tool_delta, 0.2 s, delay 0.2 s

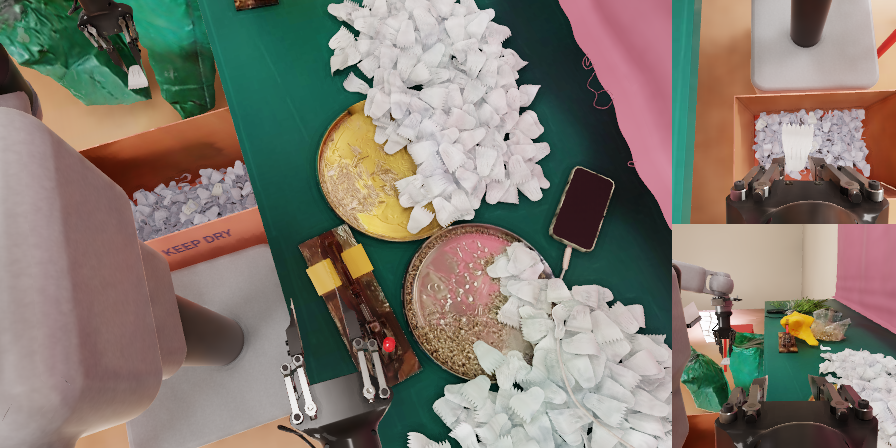R -20 441 61, -25 25 93, 97 1 26, 45. L -390 692 546, 7 97 -24, -96 0 -30, 26. Camera 744, 0 95 32, 100 0 0

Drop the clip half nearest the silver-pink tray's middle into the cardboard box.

R500500500500500500499 L500500498500500500527
